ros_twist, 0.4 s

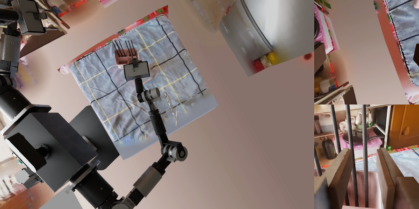R 630 124 196, 54 79 -28, 82 -57 -1, 20. L 431 459 416, 49 -6 -87, -52 -82 -24, 74. Camera 483 -229 1387, 2 3 -100, 71 -70 0

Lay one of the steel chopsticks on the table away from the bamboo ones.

right_twist: {linear: {x: -0.083, y: -0.210, z: -0.025}, angular: {x: -0.50, y: 0.42, z: -0.08}}
right_gripper: {position: 0.013}
left_twist: {linear: {x: 0.000, y: 0.000, z: 0.000}, angular: {x: 0.00, y: 0.00, z: 0.00}}
left_gripper: {position: 0.074}
